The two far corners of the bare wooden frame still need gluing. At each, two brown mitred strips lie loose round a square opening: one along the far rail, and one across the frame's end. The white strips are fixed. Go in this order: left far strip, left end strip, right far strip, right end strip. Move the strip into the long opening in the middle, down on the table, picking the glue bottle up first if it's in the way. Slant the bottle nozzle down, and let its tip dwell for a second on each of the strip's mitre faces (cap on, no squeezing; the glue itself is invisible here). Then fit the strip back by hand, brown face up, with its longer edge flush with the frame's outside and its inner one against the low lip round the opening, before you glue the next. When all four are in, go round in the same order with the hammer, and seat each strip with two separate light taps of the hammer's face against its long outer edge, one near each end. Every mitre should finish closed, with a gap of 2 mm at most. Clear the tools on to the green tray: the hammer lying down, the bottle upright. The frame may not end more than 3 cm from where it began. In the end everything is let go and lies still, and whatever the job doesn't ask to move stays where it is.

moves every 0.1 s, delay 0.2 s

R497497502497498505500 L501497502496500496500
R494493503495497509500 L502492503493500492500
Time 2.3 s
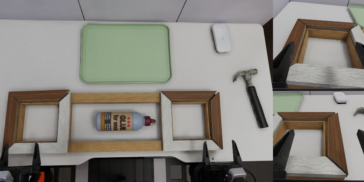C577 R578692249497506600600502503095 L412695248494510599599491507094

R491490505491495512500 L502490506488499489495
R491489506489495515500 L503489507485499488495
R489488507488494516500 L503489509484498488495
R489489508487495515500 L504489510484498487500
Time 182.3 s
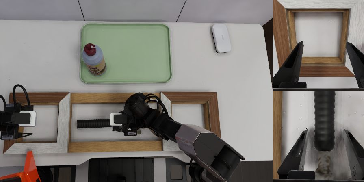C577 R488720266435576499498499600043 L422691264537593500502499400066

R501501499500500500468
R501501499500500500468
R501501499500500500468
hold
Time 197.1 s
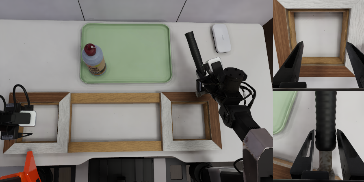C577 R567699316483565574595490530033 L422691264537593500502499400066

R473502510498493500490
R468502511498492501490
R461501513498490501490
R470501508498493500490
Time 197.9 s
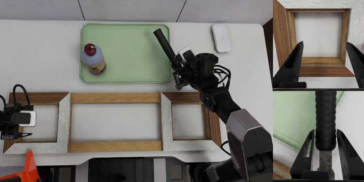C577 R544701323469570564587494549033 L422691264537593500502499400066

R472502508498493500490
R467502509497492499490
R460501513498490500490
R469501508499492501490
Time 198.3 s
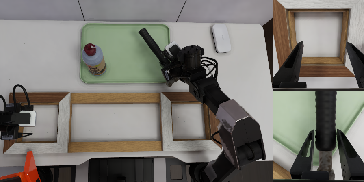C577 R533702326463573558582496557033 L422691264537593500502499400066

R473506509498493500490
R469509511497492499490
R466509514498492500490
R470519513499494500490
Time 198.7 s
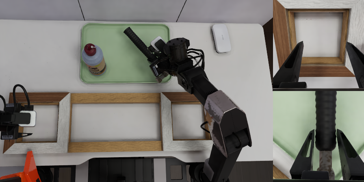C577 R522704329458574552576498565033 L422691264537593500502499400066

R480529514499497499490
R490523509
R494518507
R493514508
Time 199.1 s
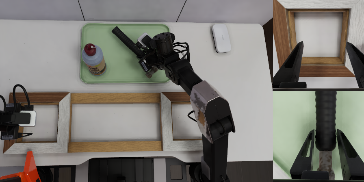C577 R512711334454575547572499570033 L422691264537593500502499400066

R494511506
R496511502
R497505499501499500535
R498501498500499500534
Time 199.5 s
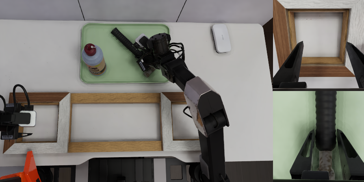C577 R510718337455575548572499570033 L422691264537593500502499400066

R499502496499499499528
R500506494498499499509
R500507494497499499500
R500507494497499498500
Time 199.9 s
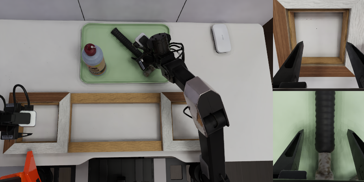C577 R510717339453573550571498570065 L422691264537593500502499400066

R500506495
R500503498
R500502499
R501502499
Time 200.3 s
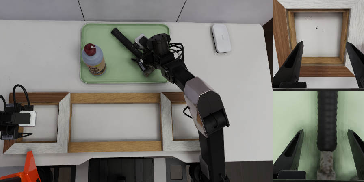C577 R510717337453574548571499571066 L422691264537593500502499400066

R505487495
R509473491
R518464480
R525460472502500500500
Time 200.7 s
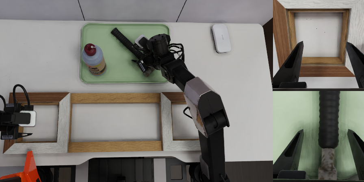C577 R510717336454576547570499571066 L422691264537593500502499400066

R529469468
R527476470501501500500
R526482470
R517487481
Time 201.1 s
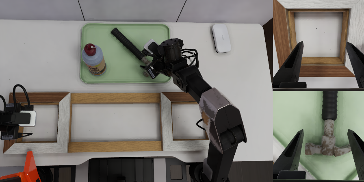C577 R519707325455576546570498571066 L422691264537593500502499400066

R518488480500500500500
R520487476
R526487471
R518489480
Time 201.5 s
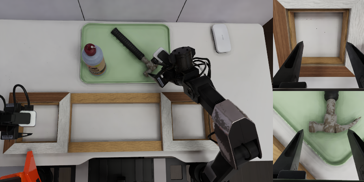C577 R526703316455577546569498572066 L422691264537593500502499400066

R518488480
R521489475
R525489471
R517489480
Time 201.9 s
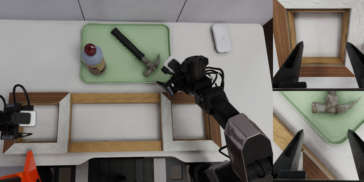C577 R534701308455577545569498572066 L422691264537593500502499400066

R517488480
R521489475
R526490470
R517490479
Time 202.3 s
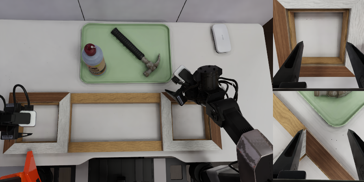C577 R541698299455577545569498572066 L422691264537593500502499400066

R517489479501502501500
R520489475
R525489470500501502500
R517490480
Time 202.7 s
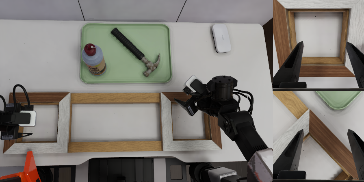C577 R547695292455577545569498572066 L422691264537593500502499400066

R517491481502502501500
R517492479
R518493478
R515493482501502501500
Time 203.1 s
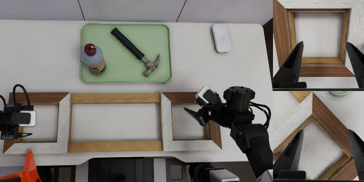C577 R556692282453576545569499572066 L422691264537593500502499400066

R511495487
R509496490
R508497491501502501500
R507497492
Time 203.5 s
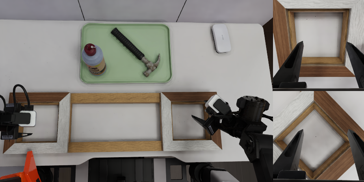C577 R561690276453576546570499572066 L422691264537593500503499400066

R506497493
R505498493
R505498494
R505497494
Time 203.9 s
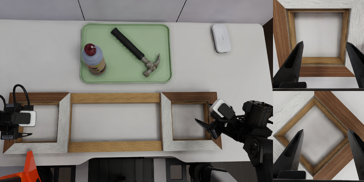C577 R563689273454575547570499571066 L422691264537593500503499400066

R504497496
R503498499
hold
hold
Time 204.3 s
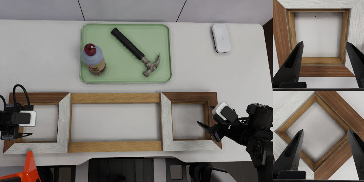C577 R565689271454575547571499571066 L422691264537593500503499400066

hold
hold
hold
hold
hold
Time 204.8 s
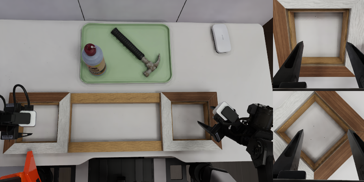C577 R565689271454575547571499571066 L422691264537593500503499400066

hold
hold
hold
hold
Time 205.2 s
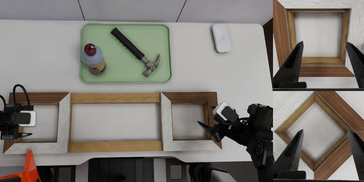C577 R565689271454575547571499571066 L422691264537593500503499400066

hold
hold
hold
hold
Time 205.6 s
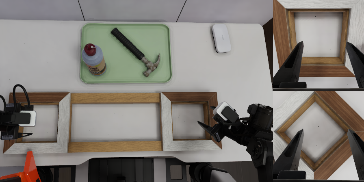C577 R565689271454575547571499570066 L422691264537593500503499400066

done
